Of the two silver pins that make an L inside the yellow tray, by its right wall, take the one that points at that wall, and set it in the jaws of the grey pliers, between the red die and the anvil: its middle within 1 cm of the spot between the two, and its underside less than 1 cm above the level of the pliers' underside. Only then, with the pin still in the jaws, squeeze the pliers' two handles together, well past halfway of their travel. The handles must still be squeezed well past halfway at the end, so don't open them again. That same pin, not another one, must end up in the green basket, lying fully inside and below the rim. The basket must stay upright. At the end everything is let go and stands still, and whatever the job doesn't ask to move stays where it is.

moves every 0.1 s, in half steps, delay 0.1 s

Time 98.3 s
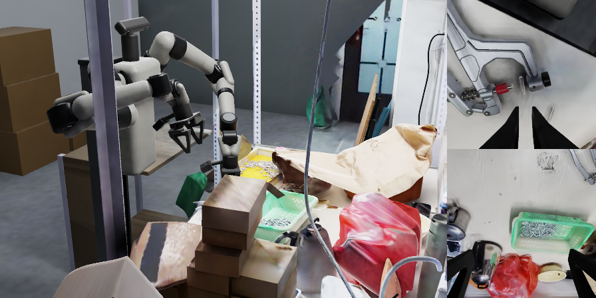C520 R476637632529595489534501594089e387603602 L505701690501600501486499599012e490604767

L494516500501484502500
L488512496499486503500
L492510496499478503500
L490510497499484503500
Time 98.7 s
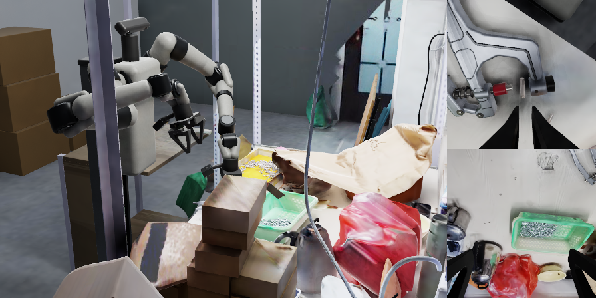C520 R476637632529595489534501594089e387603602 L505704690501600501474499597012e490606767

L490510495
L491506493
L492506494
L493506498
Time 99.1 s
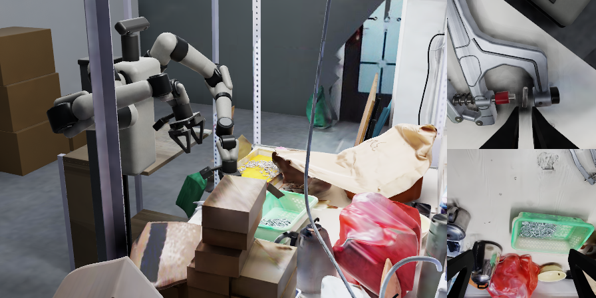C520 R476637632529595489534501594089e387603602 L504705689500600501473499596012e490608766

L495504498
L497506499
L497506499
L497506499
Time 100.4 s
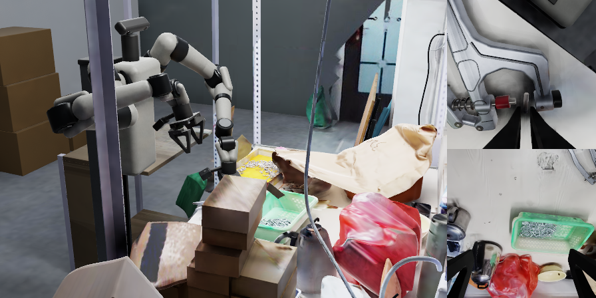C520 R476637632529595489534501594089e387603602 L503706689500600500473500596003e490608766

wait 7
L503494501
L507488502
L509466501
L511446502
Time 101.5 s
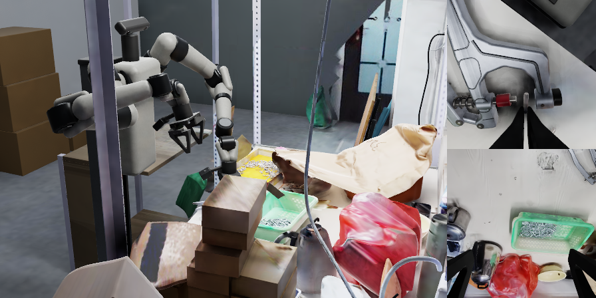C520 R476637632529595489534501594089e387603602 L503704689500600501473499596003e490607766

L529444479499494498500
L547456458497486497500
L540470452497486499500
L538472453497486499500
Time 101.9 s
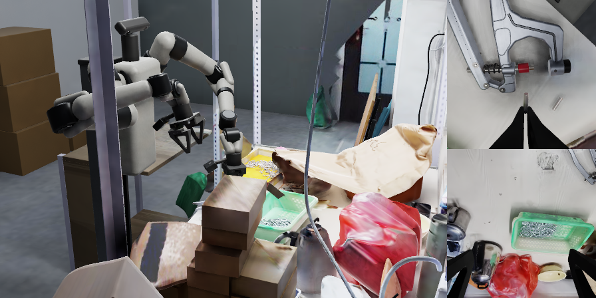C520 R476637632529595489534501594089e387603602 L510695683501600499466501594003e492605764

L542470449497484499500
L540470452496486499500
L538470451496486499500
L542472449497484499500
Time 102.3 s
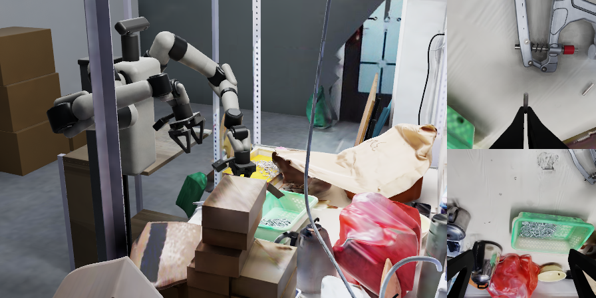C520 R476637632529595489534501594089e387603602 L517691675502600498458503591003e493606758

L540472452497486499500
L542476449496486499500
L548482449496484499500
L545484454496484499500
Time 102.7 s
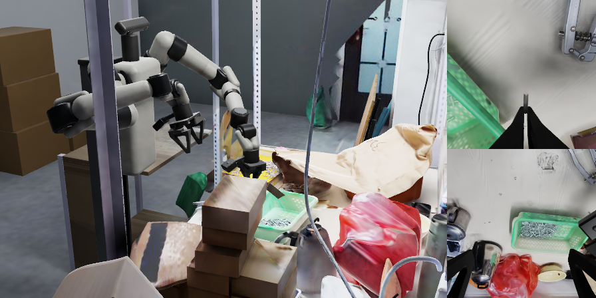C520 R476637632529595489534501594089e387603602 L527686666504600496448506585003e495608750

L544492455496486499500
L547498458497486499500
L548498462497486499500
L524496472498494501500
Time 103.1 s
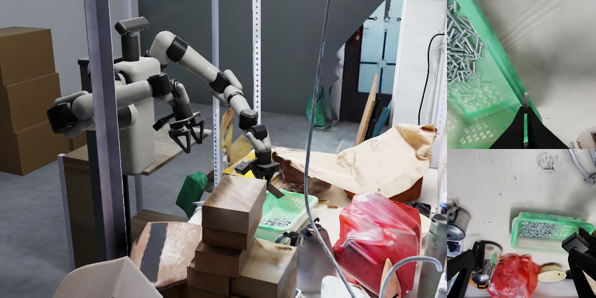C520 R476637632529595489534501594089e387603602 L537685658506600494439508579003e496610741

L520498478498496501500
L523500481498494501500
L525498481497494499500
L518498479497496499500
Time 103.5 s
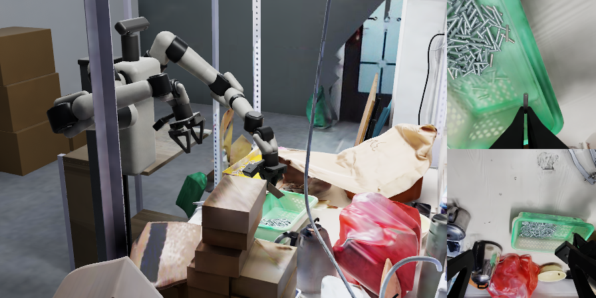C520 R476637632529595489534501594089e387603602 L541686656507600494436509576003e495611737

L515498482
L512498487498498501500
L511496490
L511498488497498499500
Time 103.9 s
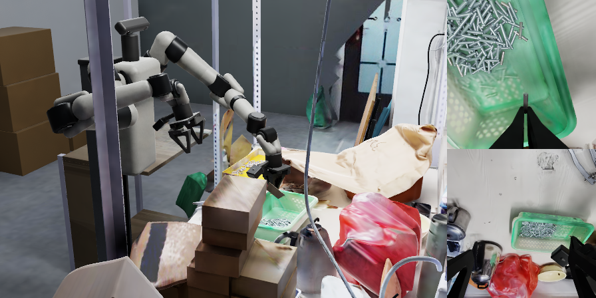C520 R476637632529595489534501594089e387603602 L543686654507600494434509575003e495611733

L511498488
L511498490498498501500
L511498490
L506496492
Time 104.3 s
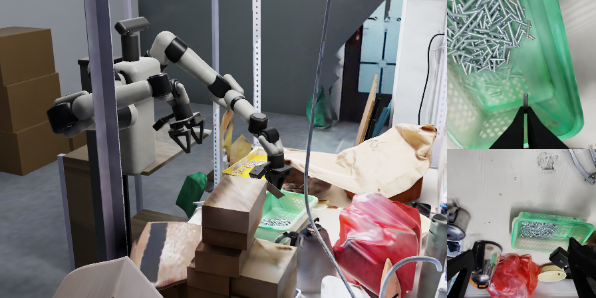C520 R476637632529595489534501594089e387603602 L545686653507600494433509574003e495611731

L500498494
L501498496
L501498497
L501496496
L501496497
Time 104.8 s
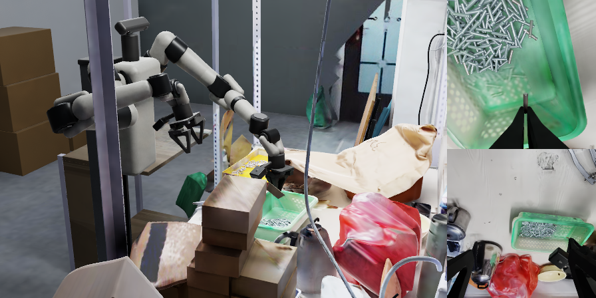C520 R476637632529595489534501594089e387603602 L545686652506600493433509574003e495611730

hold
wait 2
L503520497
L503542497
L501554496
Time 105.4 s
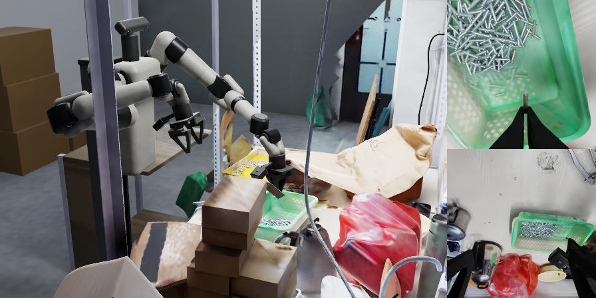C520 R476637632529595489534501594089e387603602 L546689652507599493433510574003e494612729

L499548496
L500532494
L500516494
L501512496
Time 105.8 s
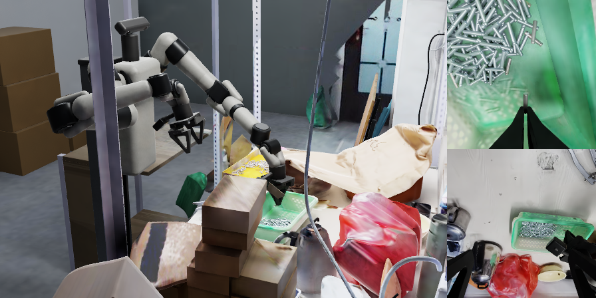C520 R476637632529595489534501594089e387603602 L546696651506600493433509574003e493615726

L503516497
L502518499
L499516498
L501512497
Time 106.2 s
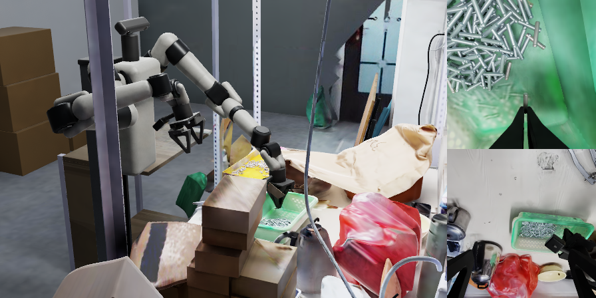C520 R476637632529595489534501594089e387603602 L546699651506600493433509574003e492616724

L501508497
L499510498
L501512497
L502512499
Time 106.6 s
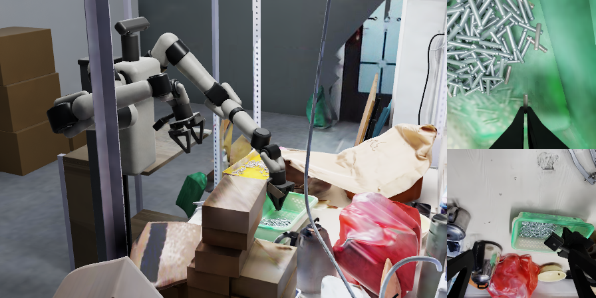C520 R476637632529595489534501594089e387603602 L547701651507600493433509574003e492617723

L499506498499498498511
L499502498499498498511
L502500499500500500508
hold
